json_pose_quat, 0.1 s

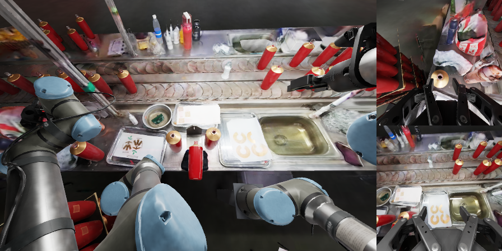R 368 -370 429, 49 0 -87, 0 -100 0, 87. L 229 564 261, -18 56 -81, 96 26 -3, 55. Camera 48 2 766, 45 4 -89, 4 -100 -3
{"right": {"position": [0.368, -0.370, 0.429], "rotation": [0.002, -0.968, -0.001, -0.251], "gripper": 0.087}, "left": {"position": [0.229, 0.564, 0.261], "rotation": [0.252, -0.582, -0.753, -0.175], "gripper": 0.055}}

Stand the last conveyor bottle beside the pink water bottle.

{"right": {"gripper": 0.088}, "left": {"position": [0.263, 0.563, 0.271], "rotation": [0.247, -0.601, -0.738, -0.182]}}
